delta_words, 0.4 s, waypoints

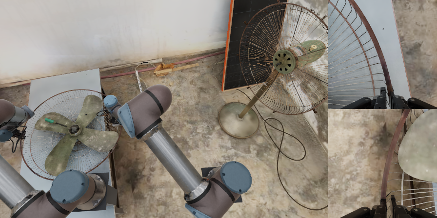R -301 1225 564, -1 100 0, -99 -1 -12, 9. L -956 1231 464, 1 100 1, -100 1 -3, 7. Camera 1339, 0 87 49, 100 0 0

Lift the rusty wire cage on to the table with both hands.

R left 1 down 14 near 6 tipnear 1 close 9 L left 4 down 10 near 2 tipaway 0 close 7
